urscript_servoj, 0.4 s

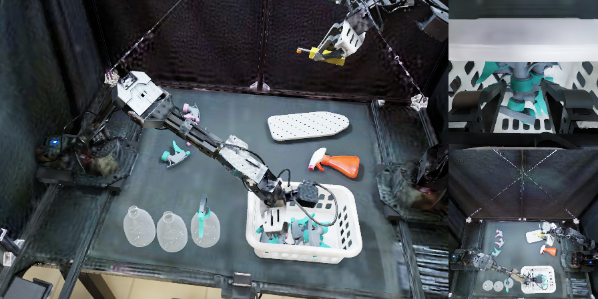R joints -18 -25 2 0 69 1, 102 -130 408, 20 65 -74, -95 31 0, 19. L joints -19 38 -18 10 50 -28, -173 -90 61, 0 -38 -92, 100 3 -1, 43. Camera -669 -1 900, 66 9 -75, 13 -99 0
servoj([-0.3078, -0.4370, 0.0351, -0.0020, 1.2088, 0.0182]) # right
rq_move(175) # right
servoj([-0.3343, 0.6556, -0.3144, 0.1756, 0.8646, -0.4835]) # left
rq_move(79) # left

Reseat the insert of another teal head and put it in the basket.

rq_move(255) # right
servoj([-0.3345, 0.6512, -0.3061, 0.1751, 0.8593, -0.4860]) # left
rq_move(73) # left
